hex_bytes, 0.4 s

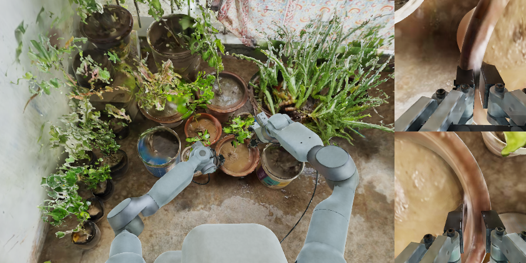R 276 1305 585, -20 97 11, 84 11 54, 17. L 129 1312 490, 36 90 24, 76 -44 48, 6. Camera 1463, 1 89 45, 100 -1 0

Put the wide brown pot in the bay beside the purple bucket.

84A8A08918097FB7FCFFF86283E8C77F57FA7F2FFF
